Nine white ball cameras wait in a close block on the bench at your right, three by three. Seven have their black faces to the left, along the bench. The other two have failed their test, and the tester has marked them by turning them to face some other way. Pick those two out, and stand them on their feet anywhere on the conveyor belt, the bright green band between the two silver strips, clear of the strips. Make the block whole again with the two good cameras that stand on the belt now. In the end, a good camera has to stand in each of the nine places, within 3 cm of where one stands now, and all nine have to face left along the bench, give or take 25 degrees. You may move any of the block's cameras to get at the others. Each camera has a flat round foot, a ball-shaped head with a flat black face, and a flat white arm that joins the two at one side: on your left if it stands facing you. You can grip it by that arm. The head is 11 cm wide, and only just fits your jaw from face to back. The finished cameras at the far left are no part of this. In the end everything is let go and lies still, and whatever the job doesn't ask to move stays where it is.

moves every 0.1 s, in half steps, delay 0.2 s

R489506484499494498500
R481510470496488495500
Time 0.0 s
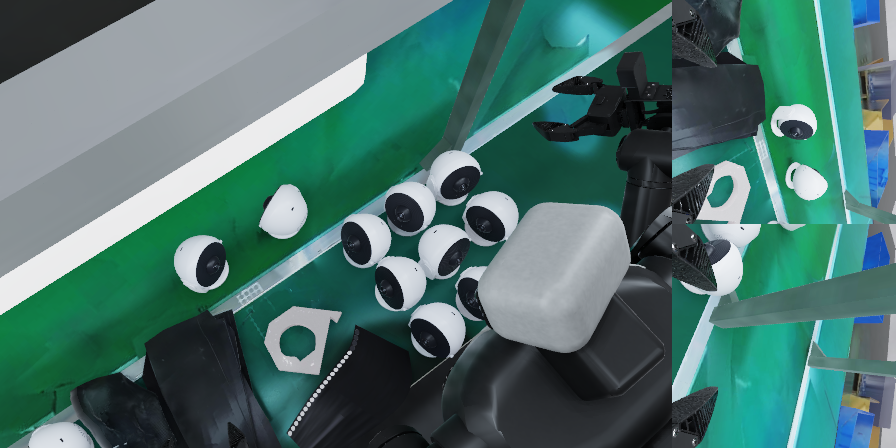C569 R600756411430558543552501585093e632749308 L441757257480558579597499525093e534738190

R458522437492470486500e562484484
R445530414489456478500e589474490
R441538401487444470500
R439538401488438468500
R441534407494434466500e584448558
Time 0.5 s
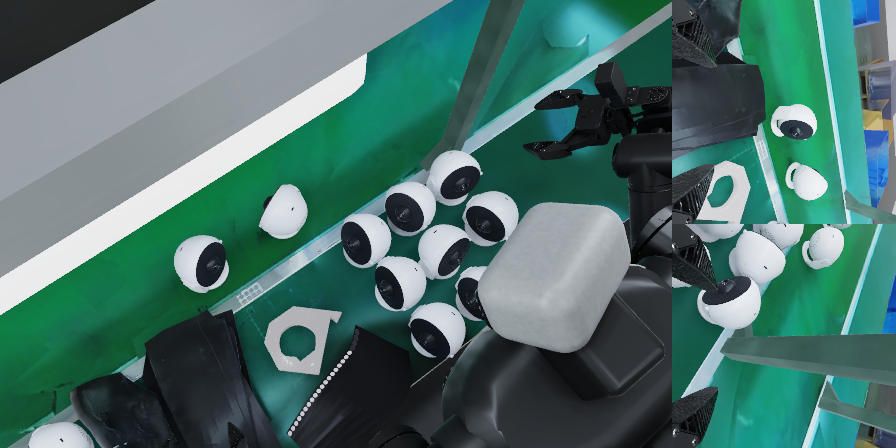C569 R591760397429567522531501595093e642746308 L441757257480558579597499525093e534738190

R443534408496432466500e581438576
R449536405499432463500
R444536404504432463500
R441532407507438469500
R441532407509444474500e494448600
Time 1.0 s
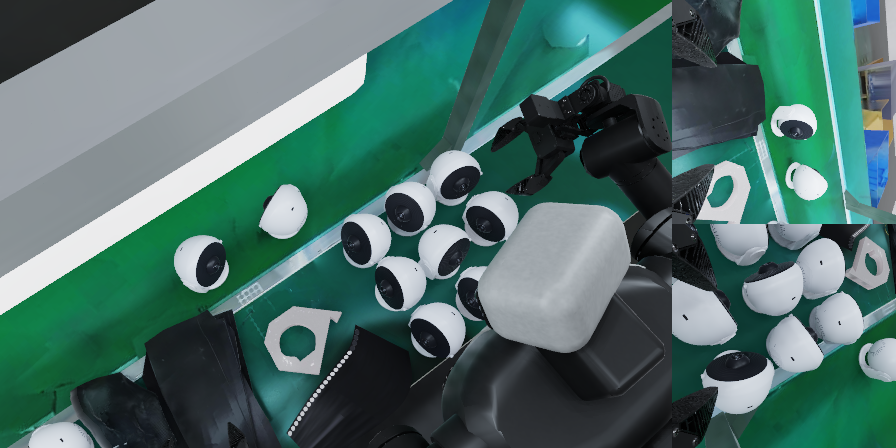C569 R577769374452586484475504597093e658734323 L441757257480558579597499525093e534738190

R452524424507460483500e492454584
R468518443506472486500
R478510467504484493500
R485506477503490497500
R495502491e502480520
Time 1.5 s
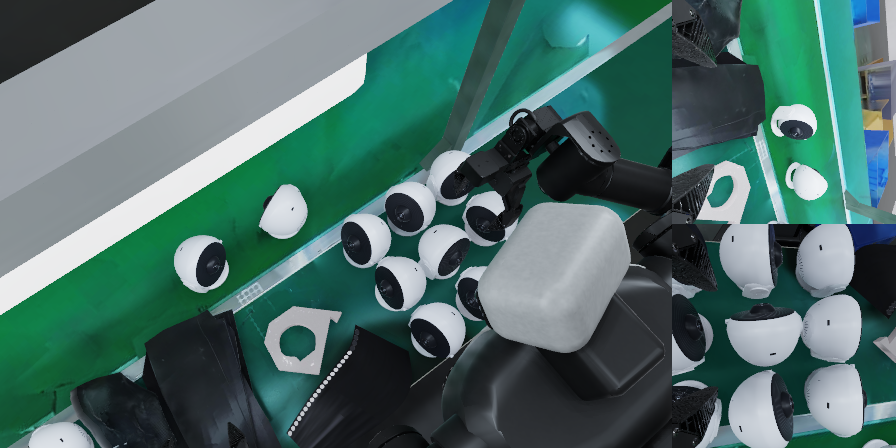C569 R566775356476594476443506582093e656726341 L441757257480558579597499525093e534738190

R498500494e506480519
R503498503
hold
hold
R497514497
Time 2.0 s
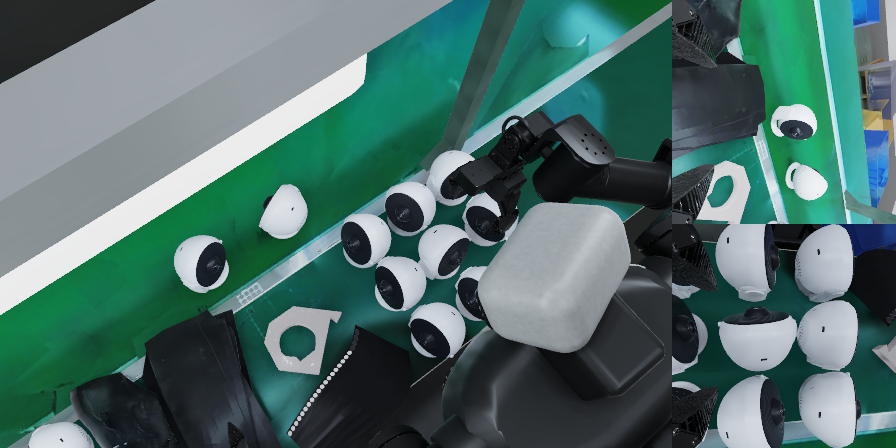C569 R564776355477595477441506580093e655724344 L441757257480558579597499525093e534738190

R494526493
R493544490498498499500
R490552488498496499500e495498506
R492556486e496498507
R494552487
R492546486
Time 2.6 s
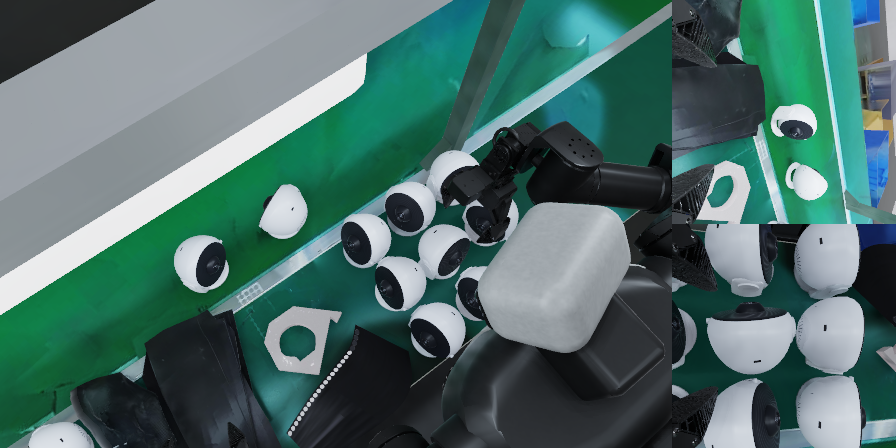C569 R562784353477594476440506579093e654725344 L441757257480558579597499525093e534738190

R492542486
R495532489
R497524490
R498512494
R499506498
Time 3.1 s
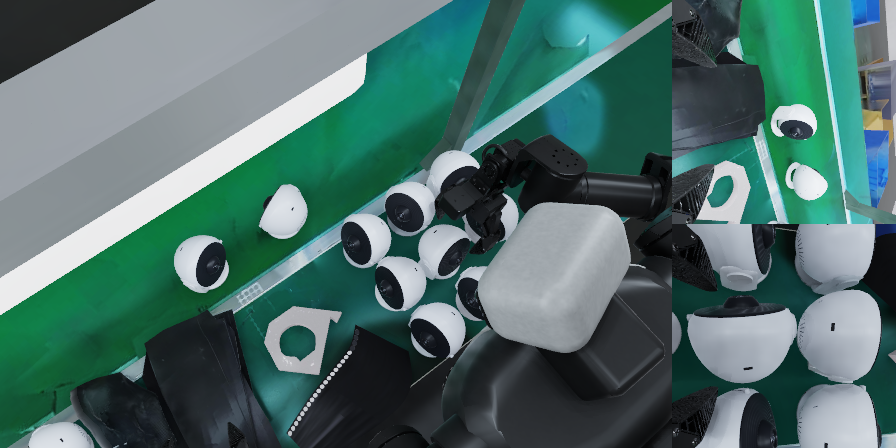C569 R560794351478595476439506579093e653728342 L441757257480558579597499525093e534738190

hold
hold
hold
hold
R497502503500500500460
R492502509500500500460
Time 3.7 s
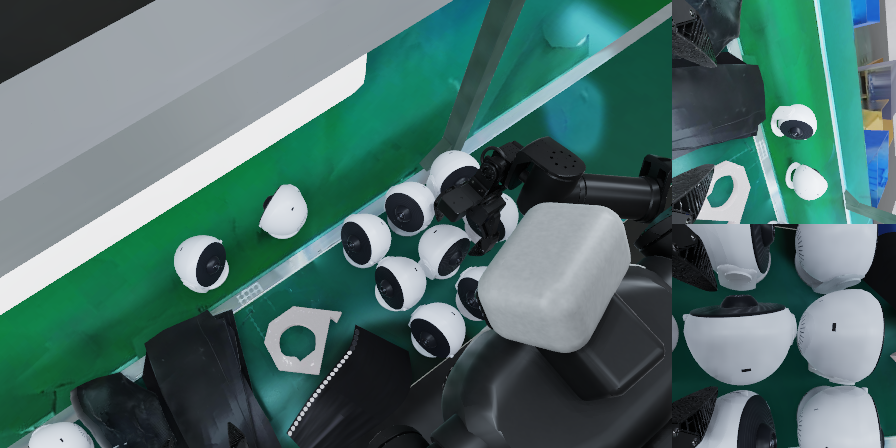C569 R560795350478594476439506579093e652728342 L441757257480558579597499525093e534738190

R493500506500500500460
R498500501500500500460
R500500500500500500460
R500500500500500500460
hold
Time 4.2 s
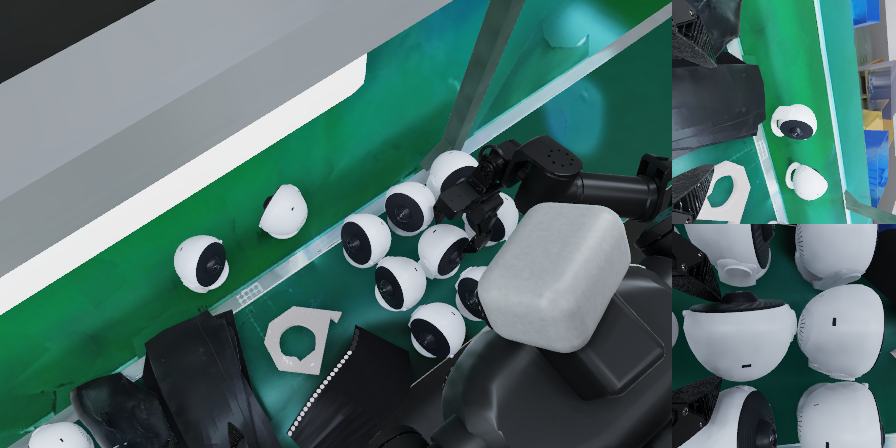C569 R559795351478595476439506579075e652728342 L441757257480558579597499525093e534738190

hold
R504492499
R508484498
R508466498
R504452501
R499426502
R497408505
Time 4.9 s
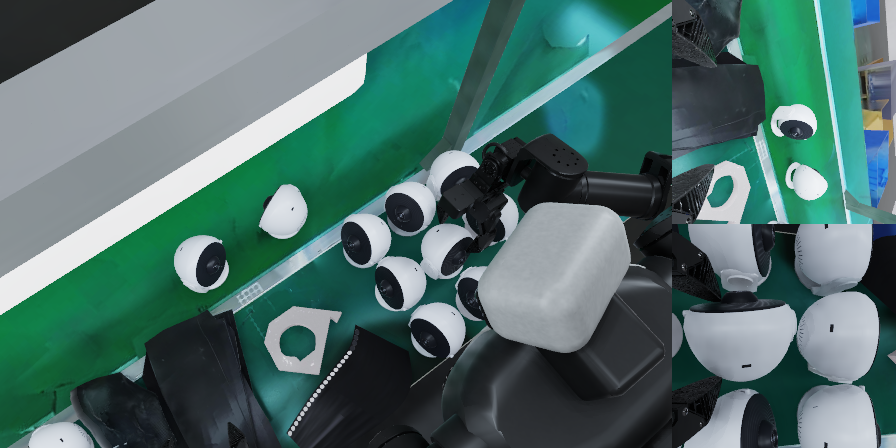C569 R561791350479595475440507579075e652727344 L441757257480558579597499525093e534738190

R489390514503502503490
R483380520503506503490e478448565
R451390552503508503490e443446582
R424406581504510501490
R401440603504514501490
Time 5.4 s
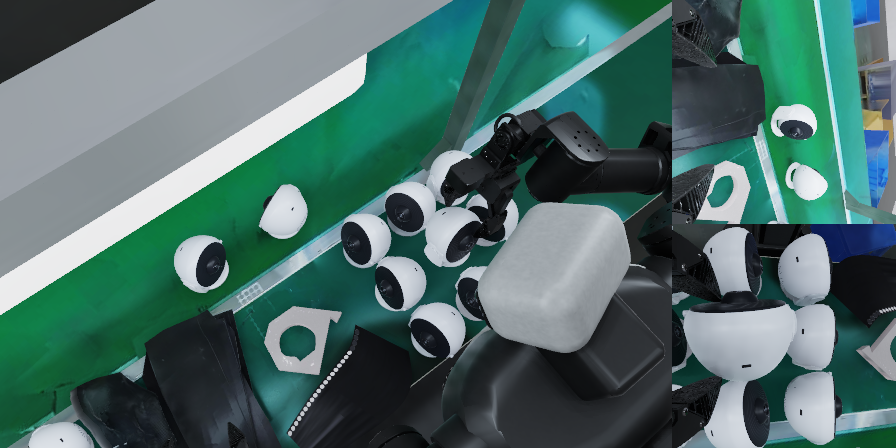C569 R559768352478594475442508581075e648720353 L441757257480558579597499525093e534738190

R392466607502514501490
R393486609501518502490
R393492609501520502490e400464534
R396508606500518500490e399462526
R399518608502518499490
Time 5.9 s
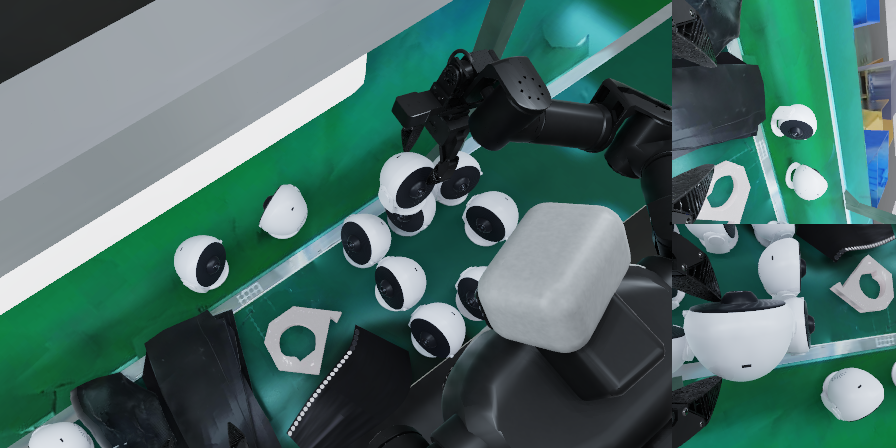C569 R534758377474594479453507588075e623714366 L441757257480558579597499525093e534738190

R414558588500518500490
R428590574500516500490
R457610544498514499490
R477612521498512499490
R492592507498508499490
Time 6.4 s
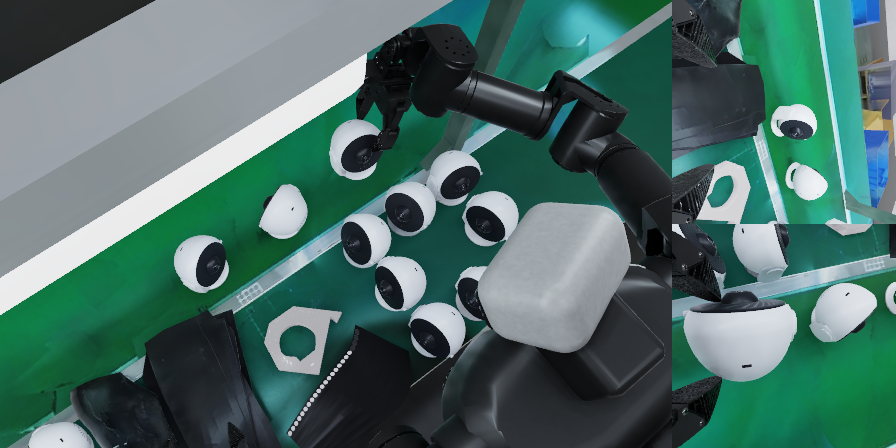C569 R512772400471595484466505594075e600712366 L441757257480558579597499525093e534738190

R499572498496506499490
R499550498
R499540498
R498524499
R498514499
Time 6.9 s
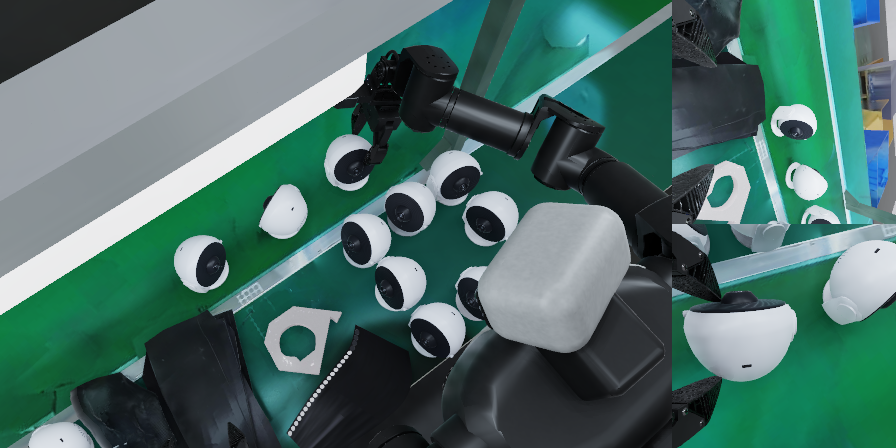C569 R511792402471595485471507596075e593717361 L441757257480558579597499525093e534738190

R498506499501500502518
R498500499501500502518
R498496499500500500516
R502498501500502500508
hold
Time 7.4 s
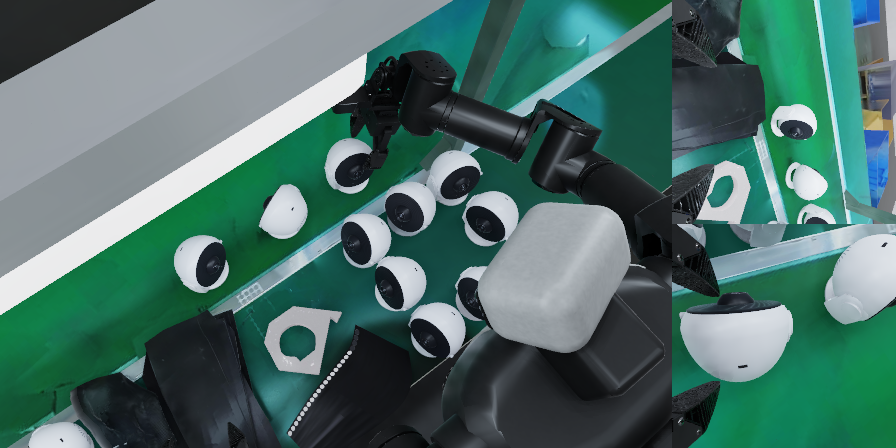C569 R510794401471594485471506596087e593718360 L441757257480558579597499525093e534738190

hold
hold
hold
hold
hold
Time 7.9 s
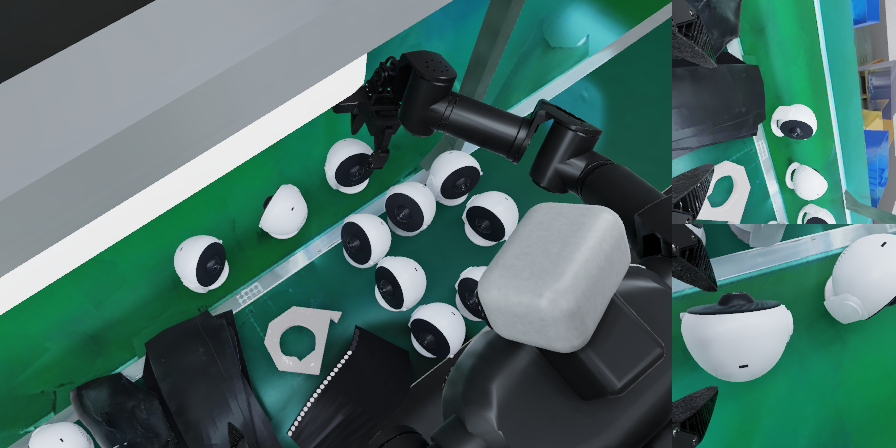C569 R510794401471594485472506596092e593718360 L441757257480558579597499525093e534738190

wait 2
R502492501 L505504515500502500500
R505484503 L507508531500504500500
R511466507 L517516572498512501500
R513450509 L527522603499520502500e460494485
R516440512501498498500 L536524629499530502500e439494485
R519438509501496496500 L541532632494534502500
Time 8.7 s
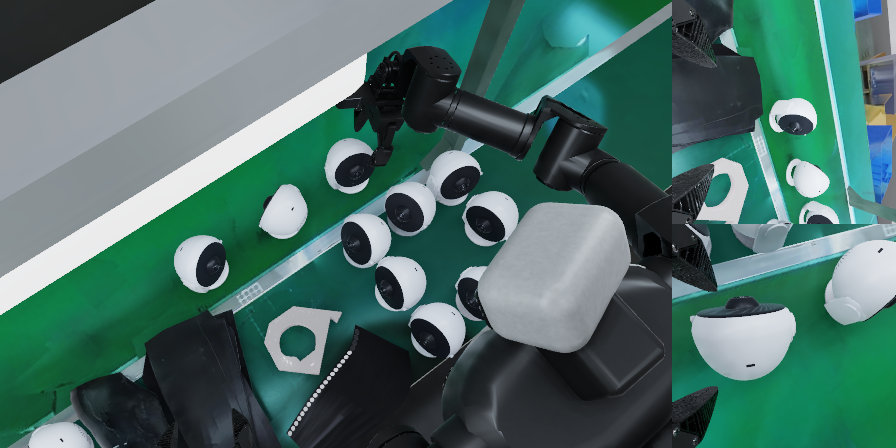C569 R513788402471594485472507596092e595716362 L443760269484558580598500519093e528738191

R540444501504492480500 L541532636495538504500
R560452492509486466500 L541532636497540505500
R565470481513482459500 L538532635497542505500
R569486479514482456500 L536532635497542505500
R569498473515480454500 L534530636497542505500
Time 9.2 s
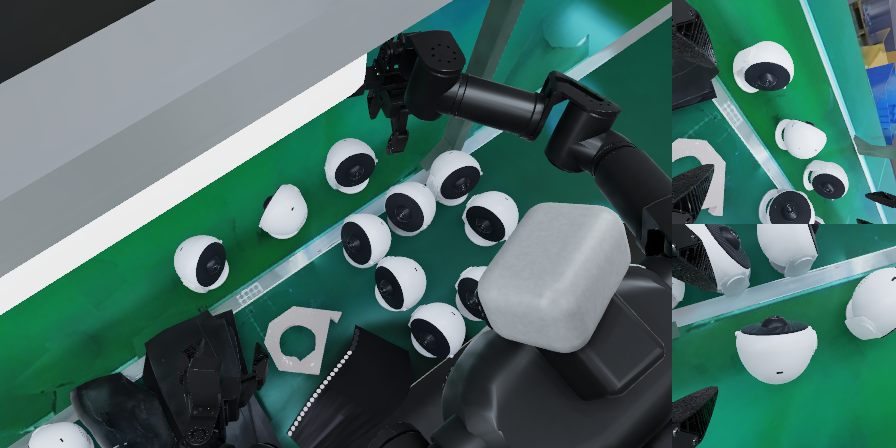C569 R523777402489598486468510594092e597709367 L452767299505561579600503491093e510739194

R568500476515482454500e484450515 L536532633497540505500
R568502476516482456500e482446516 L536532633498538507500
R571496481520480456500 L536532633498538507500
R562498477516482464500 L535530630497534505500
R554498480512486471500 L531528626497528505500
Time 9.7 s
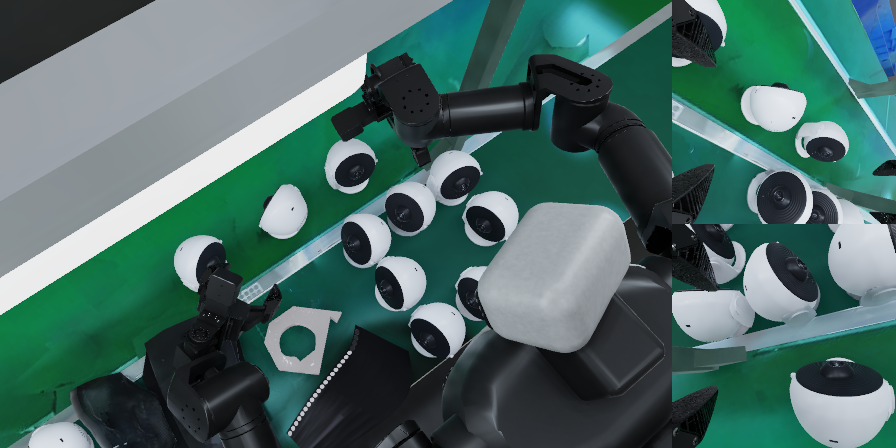C569 R541776395529596500459513590092e594699370 L460775332529563572590508457093e488740213

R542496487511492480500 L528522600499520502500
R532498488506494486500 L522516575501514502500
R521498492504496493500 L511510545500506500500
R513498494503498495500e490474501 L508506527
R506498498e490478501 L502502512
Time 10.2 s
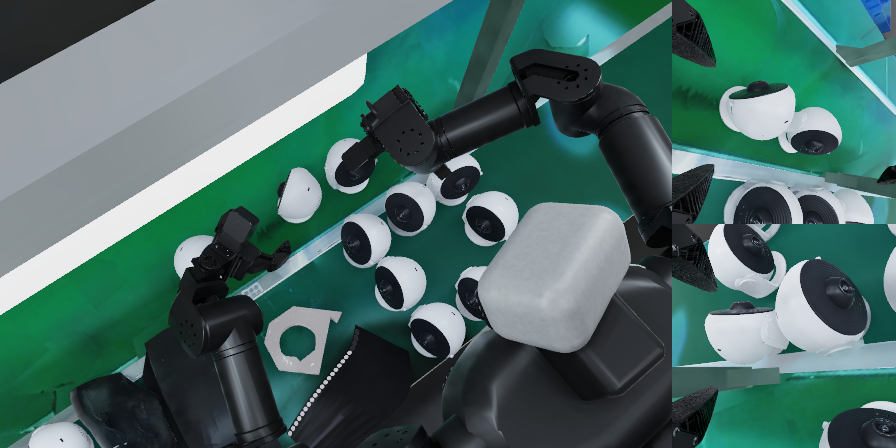C569 R552776390546588511454514588092e591691372 L466780356540565565580510441093e480738237

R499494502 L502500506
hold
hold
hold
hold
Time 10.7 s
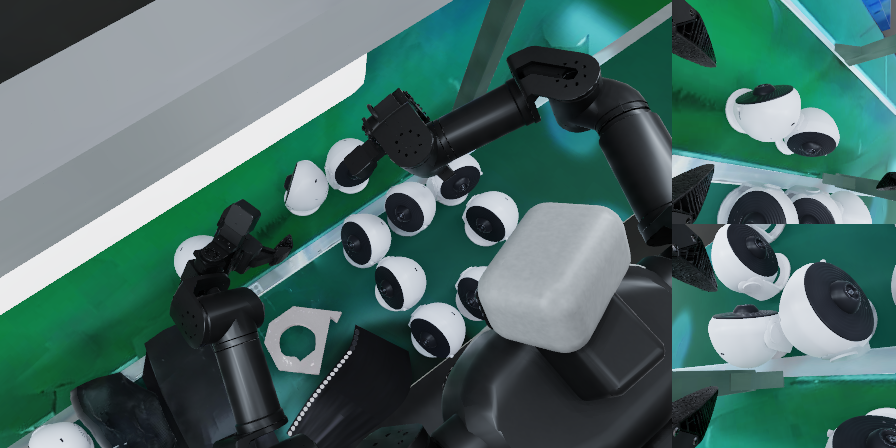C569 R553776390547587512453514587092e590688372 L467781359540565565580509441093e480738240

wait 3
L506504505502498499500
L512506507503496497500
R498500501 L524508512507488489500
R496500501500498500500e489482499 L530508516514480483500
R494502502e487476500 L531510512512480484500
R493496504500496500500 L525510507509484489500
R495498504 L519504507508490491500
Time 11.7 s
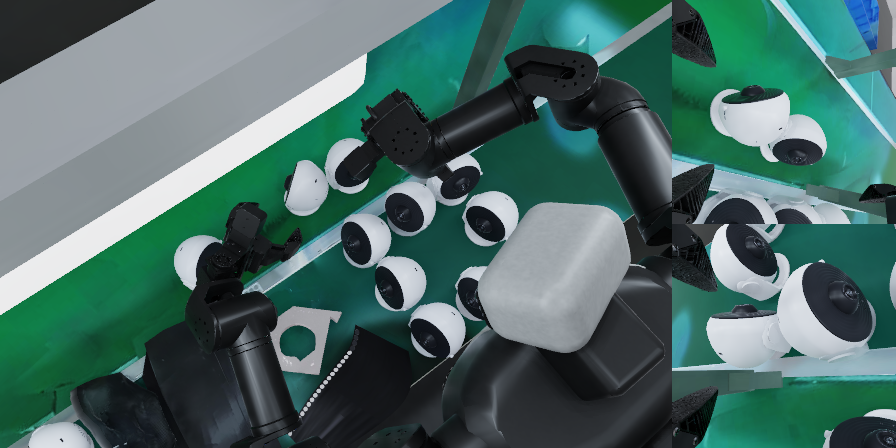C569 R553776390547587512453514587092e589687372 L471782362537557573586508450093e486742239

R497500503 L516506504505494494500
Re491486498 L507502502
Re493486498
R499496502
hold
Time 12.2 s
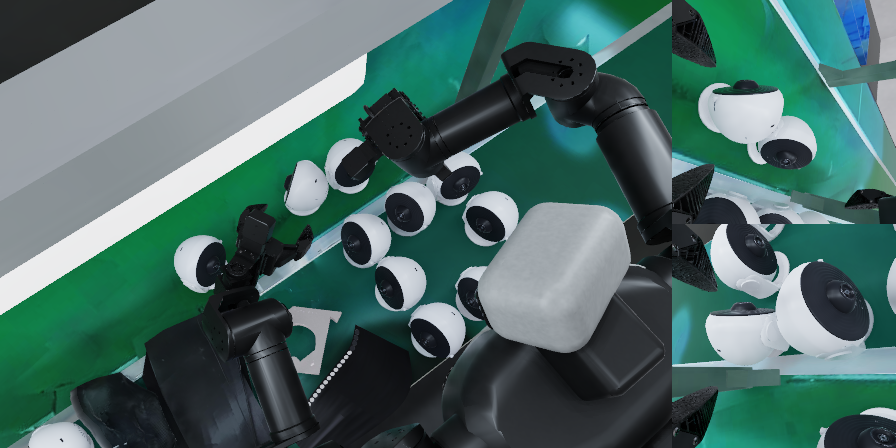C569 R552776390547587512452514586092e587685371 L475783364535552578590506456093e492745237

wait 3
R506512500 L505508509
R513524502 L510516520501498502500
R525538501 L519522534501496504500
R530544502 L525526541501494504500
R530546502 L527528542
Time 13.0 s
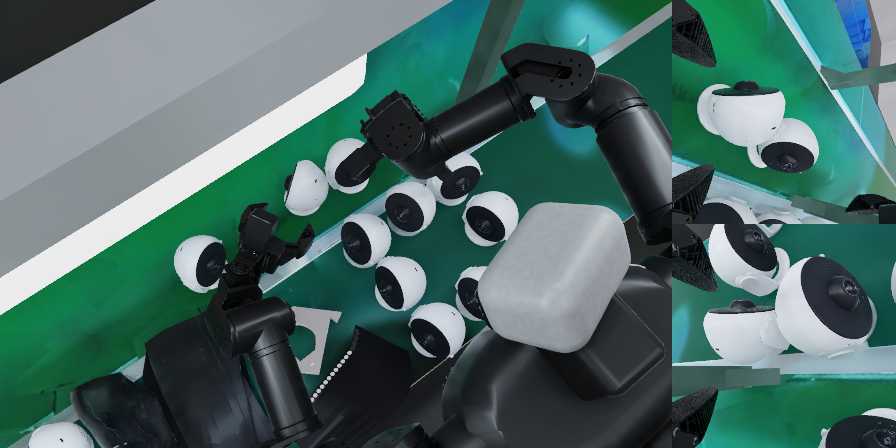C569 R553779391547587513451514586092e588686371 L476786366532553579591507458093e493746239

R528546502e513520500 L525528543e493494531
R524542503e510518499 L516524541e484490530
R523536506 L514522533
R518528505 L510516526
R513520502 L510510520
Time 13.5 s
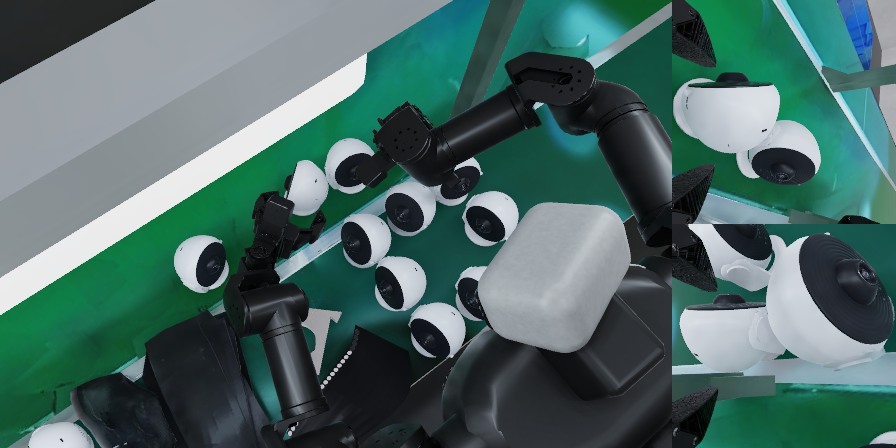C569 R559789392547587513451514586092e591691372 L480792376530553580592508460093e494745245

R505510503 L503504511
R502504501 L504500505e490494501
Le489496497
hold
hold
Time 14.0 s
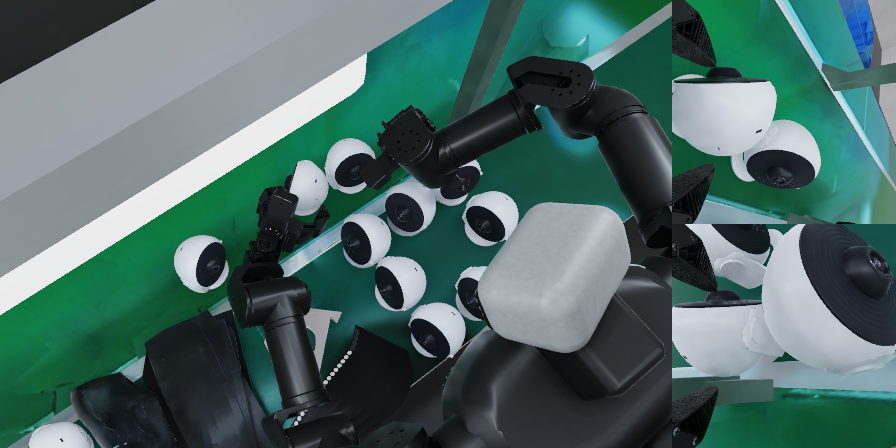C569 R561793392547587512452514586092e592693371 L482794379530553580591508460093e494745249

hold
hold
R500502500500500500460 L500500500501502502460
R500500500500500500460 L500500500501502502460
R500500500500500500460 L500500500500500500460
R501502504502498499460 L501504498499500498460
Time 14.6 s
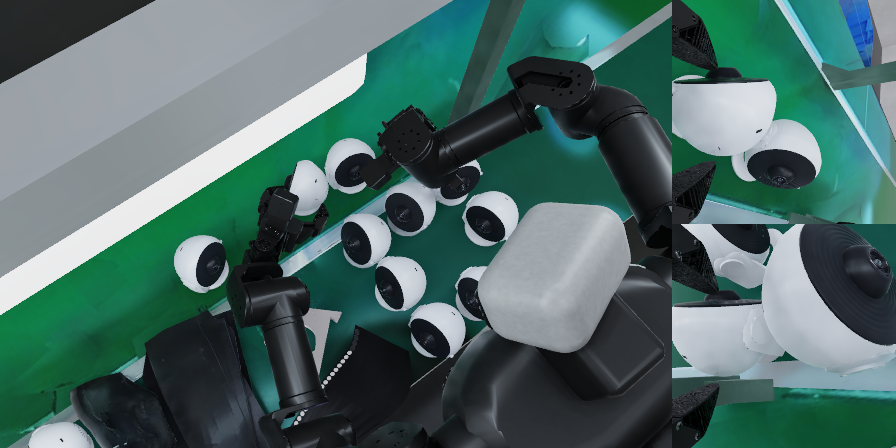C569 R561793392547587512452514586082e592693371 L482794379530553579591509460082e493744249

R501502504502498499460 L501504498500500500460
R501502504502498501460 L502504499500500500460
R501502504 L502502499
R501502504
R501502504
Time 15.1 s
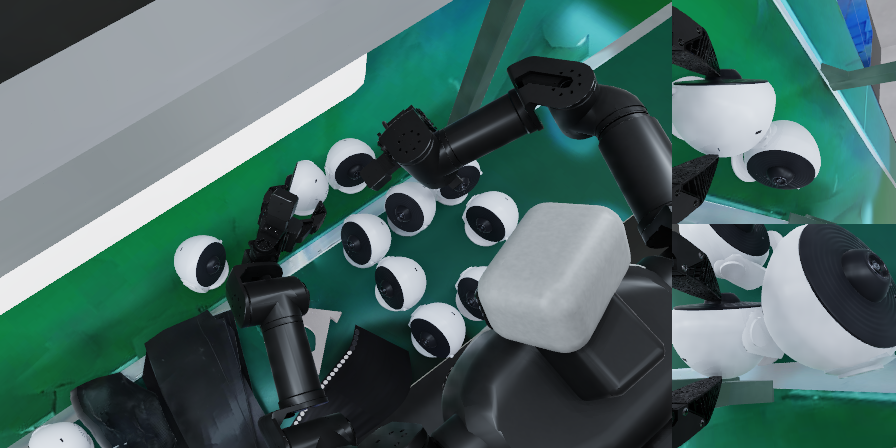C569 R561793392547587512452514586075e592693372 L482794379530553580591509460076e493744249

R501502504
R501502504
R501502504
R501502504
R501502504
R501502504
R507496504 L500496500
R513492502 L500488500
R515472502 L499468498
R506456500 L499450498
R501432504 L494440493502486501490
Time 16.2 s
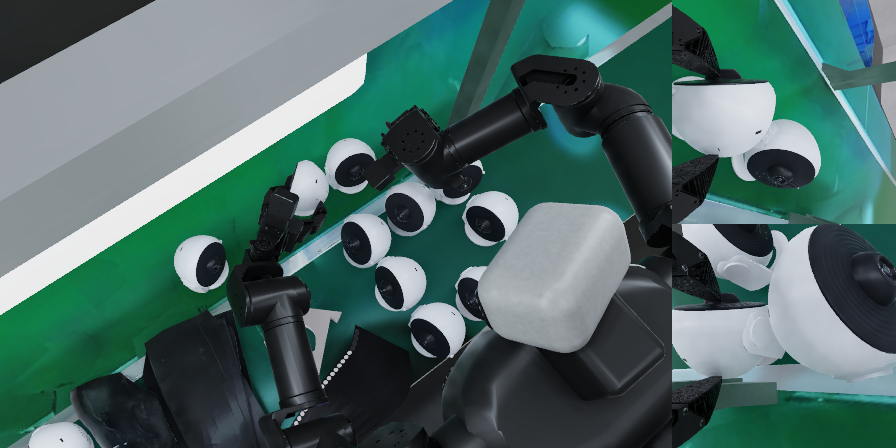C569 R563792392547587513451514586075e594692372 L482793379530553579591508460076e493744248

R501418502 L494442485502472499490e515514460
R489398505500488500490 L498456473504462499490e533520450
R481386506500476500490 L496468466504458501490
R451396519502468501490 L499486463502460499490
R425416529502466501490 L499490469504462499490
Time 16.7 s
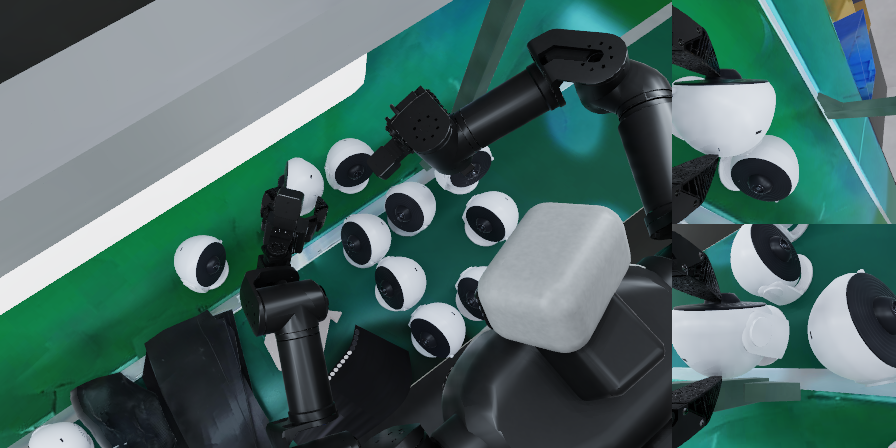C569 R563773392547587514447515583075e596679375 L480783375511553584598509481076e498747241

R399440539502460501490 L497498476504466499490
R383452548502456501490e443462477 L500508479501470498490e539508482
R378468551502450501490e443474477 L500512485501474498490e521504485
R379476557504446501490 L502514491502480499490
R392490559502444499490 L503518497502482499490
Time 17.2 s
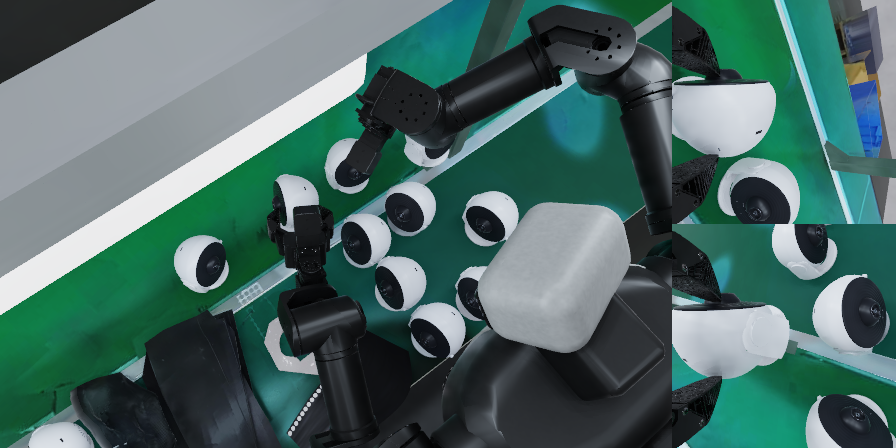C569 R540757400538588530420515558075e590666372 L478784367484553583599509514076e513751235

R399494559502440499490 L504520499502484499490
R410498562502438501490 L504520501502488499490e494500495
R418500566502436501490e489524499 L503520503500492500490e477498494
R438520571502436499490e494534500 L497516503
R445540569498436501490 L498510507
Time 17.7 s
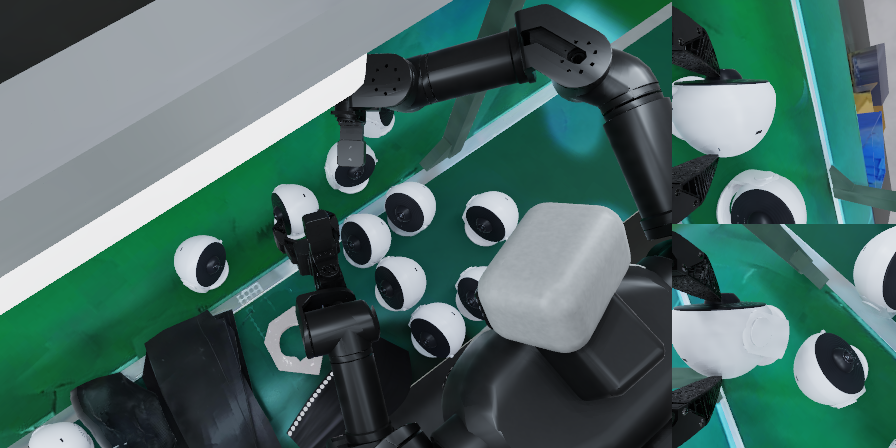C569 R513755414515587547401514504075e581666368 L479791365472553580596508528076e518752233

R468574560500438500490 L499508504
R484596551502442499490 L499506504e464496492
R503608530501454498490 L499502504502500499517e458494492
R505600517501466498490e496564495 L497500503501502502517
R506582507501476498490e498556494 L496500501501502502516
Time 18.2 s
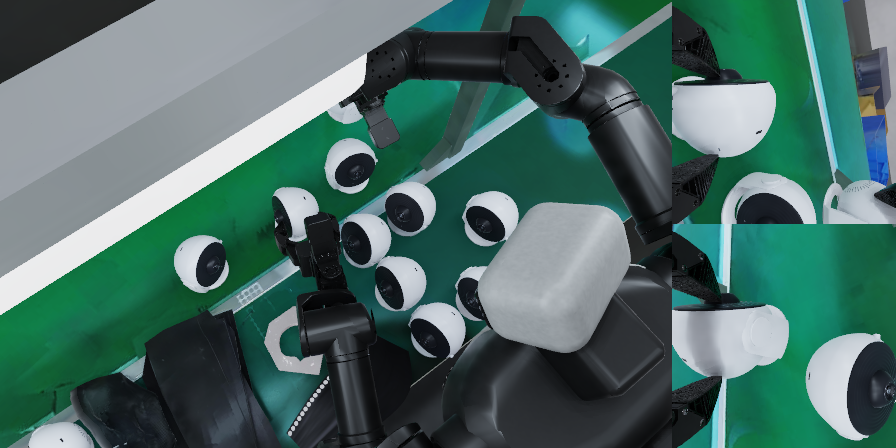C569 R502772428485587546415513449075e578676367 L479794366471553580595508529076e514752232

R503568497498484501490 L499498502500500500508
R499546498500490500490 Le474494497
R501536502 Le468494497
R496522501 L494498502
R498514501
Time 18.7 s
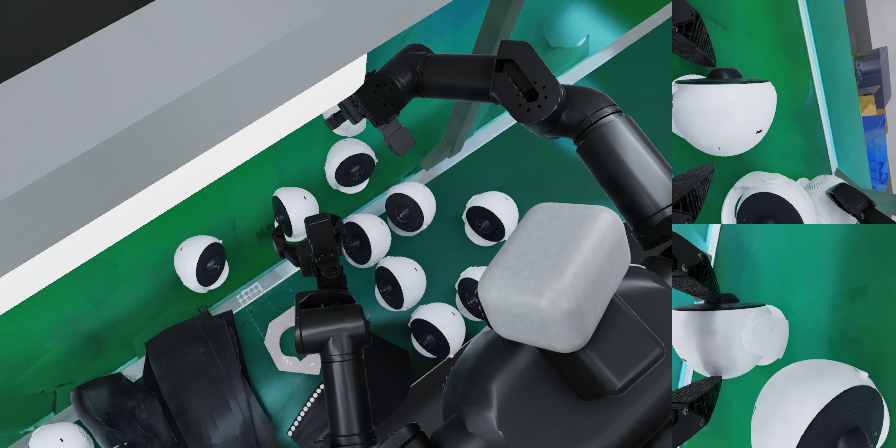C569 R503790429479588543425514435075e577687366 L479794366471553580595508530093e510751232

R499504504502500501518
R499500502502500499518
R501498502500500500517
R498498501500500500509
hold
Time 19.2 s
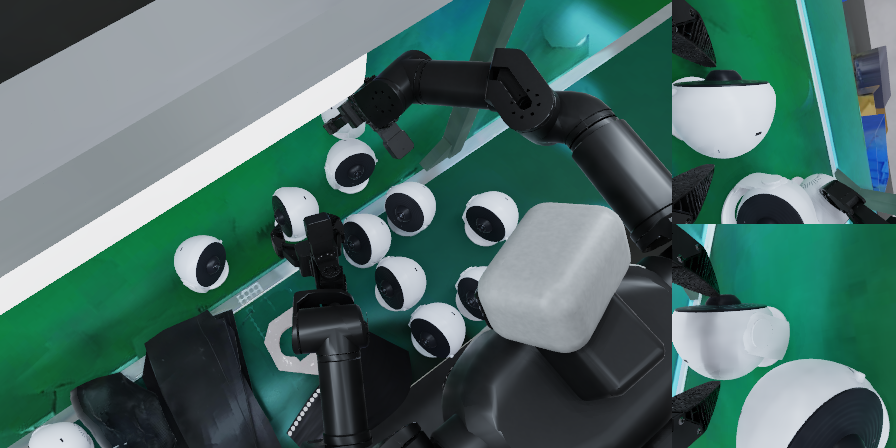C569 R503792429478587544425514435087e576689365 L478794366471553580595508529093e507750232

hold
hold
hold
hold
hold
hold
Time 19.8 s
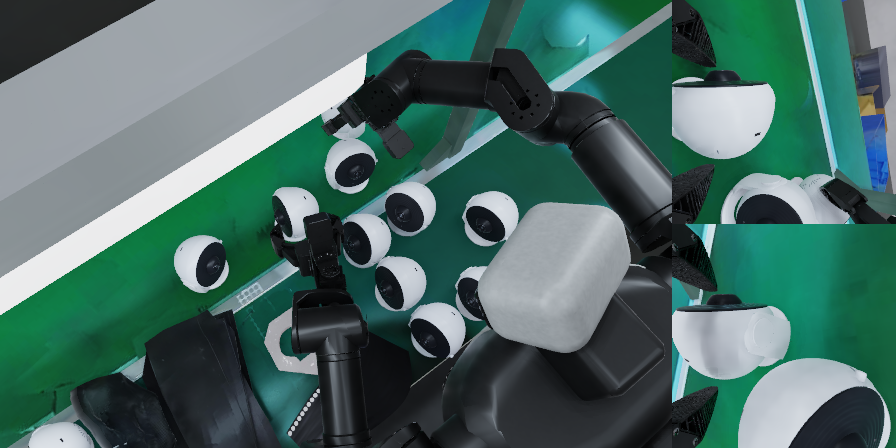C569 R502792429478587544425514435093e576689365 L478794366471553580595508529093e507750231

hold
R503488495 L505492488
R505476488 L510484476
R510452478 L515472454
R513434467 L517464439
R499426434493502506500 L499452419e489486422
R485428402488506508500e558468526 L480444406e484478411
R462460374482508510500e533502513 L435442407
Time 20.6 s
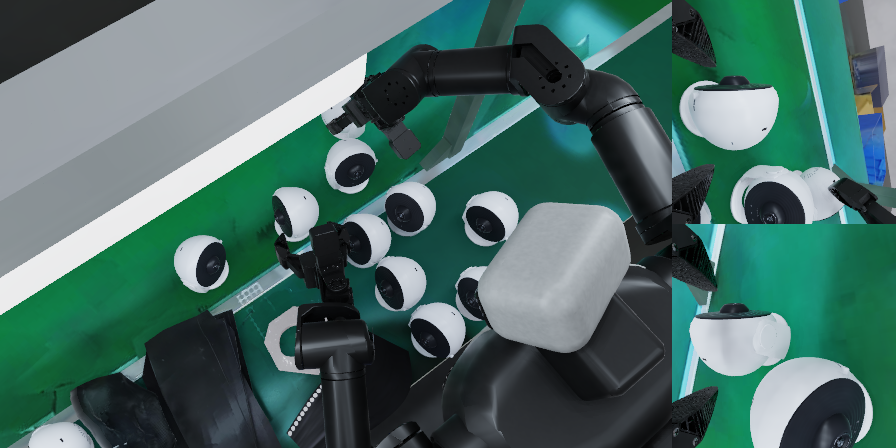C569 R505782424479587544424514436093e584681370 L482787357472553580596508529093e507749223

R443488365477512515500 L410448414
R442510355475514516500 L386452417
R443510358475514516500 L384454420
R445510358477512513500 L389456422
R447508364479510513500e483554486 L394458425e487470456
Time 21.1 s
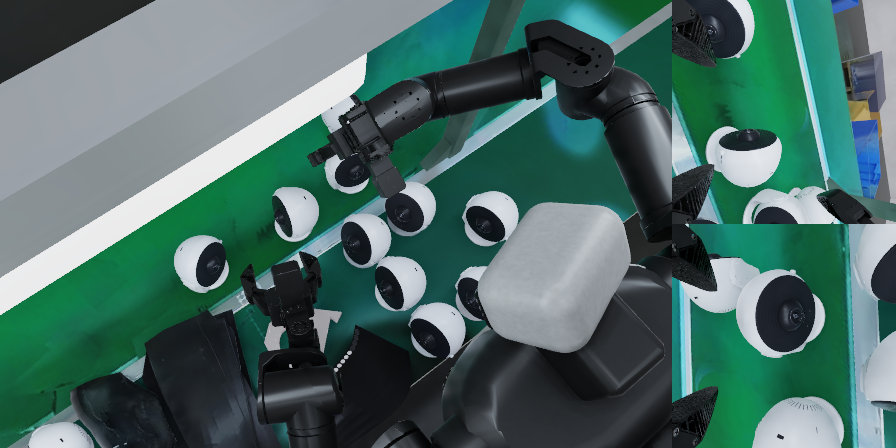C569 R495776393474591532417496445093e589682372 L465774336473553581596507528093e500742205

R457506390484506511500e485550486 L418468441e495480470
R467506416490504507500 L436476454
R481502449495502504500 L462486472
R488500466 L475494480
R494500487 L489500491
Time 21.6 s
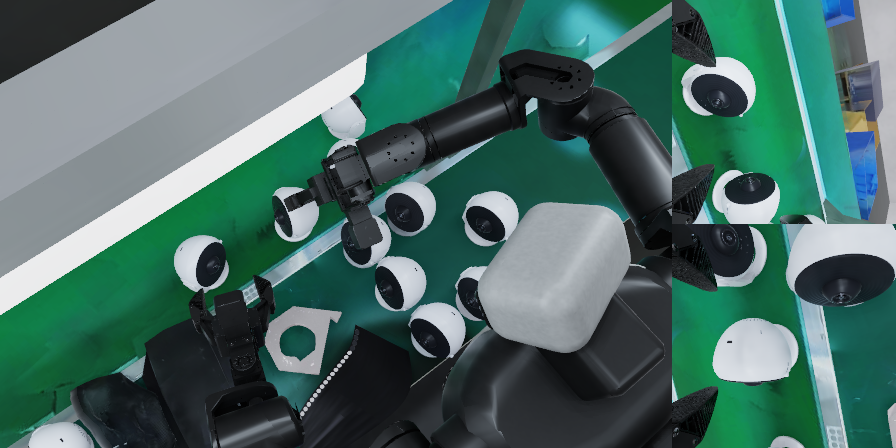C569 R485777368469592523414482453093e586690370 L445766323472552580596508529093e496736196

R496500493 L494502495
hold
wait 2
R496512501
R491524505
R489540505
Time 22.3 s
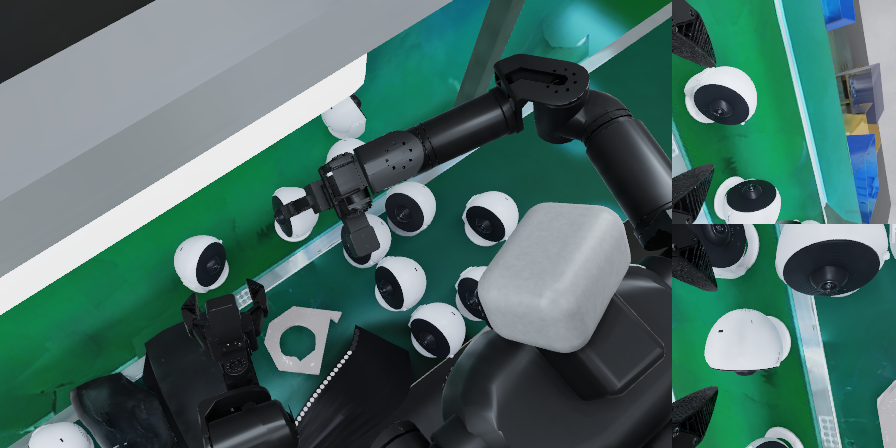C569 R483778365468592522414481453093e584692368 L443766321471553580595508529093e496735195

R488548508
R486552510
R487552512
R488544510e486532481
R490540509e489530483
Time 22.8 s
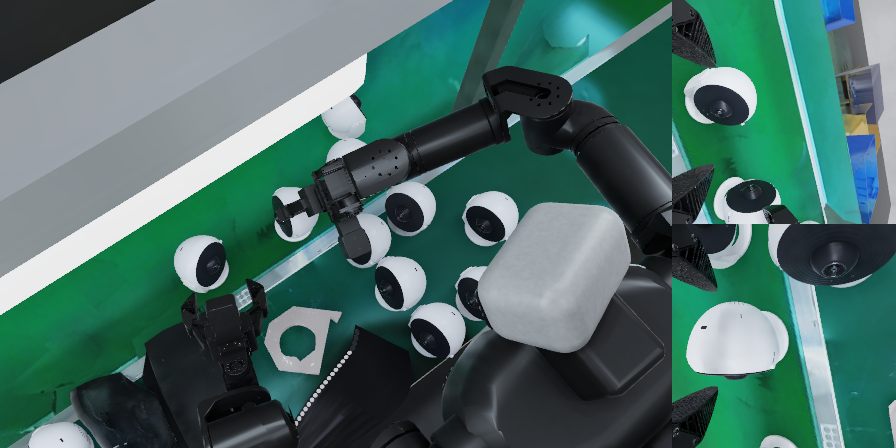C569 R480787367468592522414481453093e580696365 L443766321471553580595508529093e496735195

R491528505
R493520504
R498510501
R502506499
hold
